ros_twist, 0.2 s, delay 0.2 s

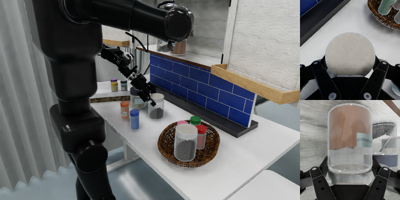R 513 -38 392, 71 57 -41, -62 78 1, 81. L 365 -63 86, 42 -57 -70, -81 -59 0, 81. Camera -215 -819 519, 53 75 -41, 82 -58 0

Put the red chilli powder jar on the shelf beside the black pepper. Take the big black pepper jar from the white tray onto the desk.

right_twist: {linear: {x: -0.001, y: 0.004, z: -0.003}, angular: {x: 0.00, y: 0.00, z: 0.00}}
right_gripper: {position: 0.087}
left_twist: {linear: {x: 0.002, y: 0.001, z: -0.001}, angular: {x: 0.02, y: 0.01, z: 0.00}}
left_gripper: {position: 0.087}
